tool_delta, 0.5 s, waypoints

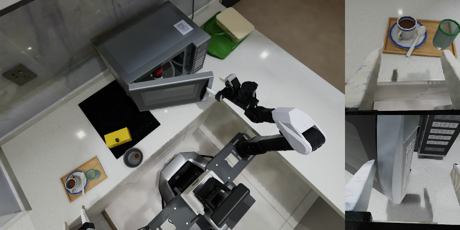R 210 706 421, -61 30 73, 77 0 64, 90. L -396 772 -163, -56 37 74, 80 -1 60, 69. Camera 926, 0 94 34, 100 0 0

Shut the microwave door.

R480544575499503501501 L500500500500500500501
